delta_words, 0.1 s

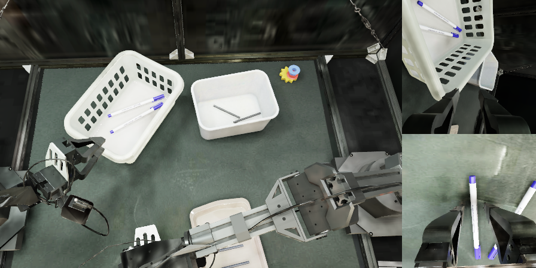R -96 781 12, 8 100 1, 19 0 -98, 26. L -210 628 242, 63 49 60, 37 -87 32, 24. Camera 796, 1 92 40, 100 -1 0

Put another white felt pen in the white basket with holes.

R down 2 away 1 tipaway 0 open 1 L tipaway 0 open 1
